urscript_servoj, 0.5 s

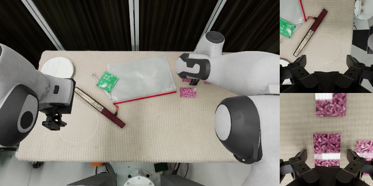R joints -1 36 -2 -112 1 147 43, 616 -273 14, 0 0 -100, -100 0 0, 85. L joints -1 -40 1 -153 -1 113 45, 333 251 298, 0 -3 -100, -100 -1 0, 85. Camera 184 -1 864, 36 0 -93, 2 -100 0
servoj([-0.0104, 0.6198, -0.0284, -1.9481, 0.0210, 2.5645, 0.7428]) # right
rq_move(1) # right
servoj([-0.0124, -0.6930, 0.0195, -2.6746, -0.0154, 1.9766, 0.7901]) # left
rq_move(0) # left

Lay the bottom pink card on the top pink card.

servoj([-0.0104, 0.6198, -0.0284, -1.9481, 0.0210, 2.5630, 0.7428]) # right
rq_move(75) # right
